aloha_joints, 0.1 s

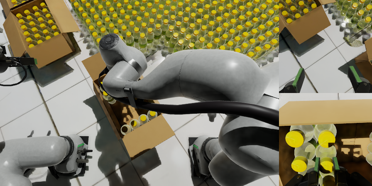R joints 39 13 14 -119 -2 130 116, 343 73 176, -4 0 -100, -87 -49 4, 30. L joints 5 -63 7 -161 2 127 10, 349 446 403, 48 1 -88, 1 -100 0, 91. Camera 59 -45 929, 28 4 -96, 1 -100 -4
[0.081, -1.099, 0.119, -2.806, 0.044, 2.211, 0.172, 1.00, 0.678, 0.233, 0.246, -2.071, -0.028, 2.272, 2.024, 0.33]

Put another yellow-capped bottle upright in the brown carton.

[0.081, -1.099, 0.119, -2.806, 0.044, 2.211, 0.172, 1.00, 0.690, 0.224, 0.240, -2.109, -0.067, 2.328, 2.057, 0.00]
